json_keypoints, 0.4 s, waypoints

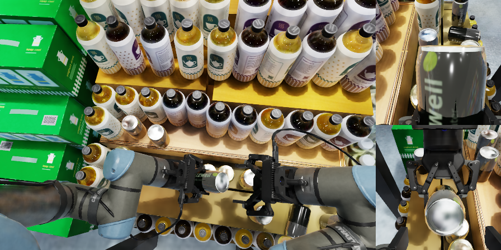R 343 -106 327, -1 71 -71, 100 1 0, 88. L 342 -28 237, 0 -70 -71, -100 -1 1, 63. Camera 288 -30 950, 31 12 -94, 14 -99 -8
{"right": {"points": [343.9, -191.0, 411.9, 289.4, -106.5, 327.2, 396.9, -105.4, 327.4]}, "left": {"points": [342.1, 56.8, 322.0, 300.4, -28.1, 237.2, 383.5, -27.4, 236.5]}}

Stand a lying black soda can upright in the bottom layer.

{"right": {"points": [344.0, -142.0, 362.3, 289.4, -57.4, 277.7, 397.0, -56.2, 277.8]}, "left": {"points": [342.0, 56.7, 322.1, 320.2, -28.1, 237.2, 363.5, -27.8, 236.8]}}
